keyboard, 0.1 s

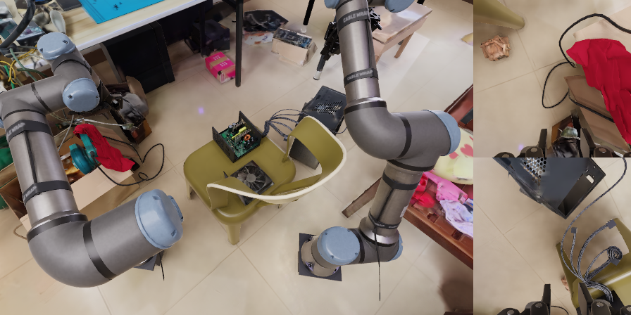R 338 569 807, -29 96 -4, 14 0 -99, 30. L -445 663 588, -3 99 17, -95 3 -32, 36. Camera 1225, 0 85 52, 100 -1 0

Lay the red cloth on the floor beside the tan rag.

L> a22 f1 s1 i1 e2
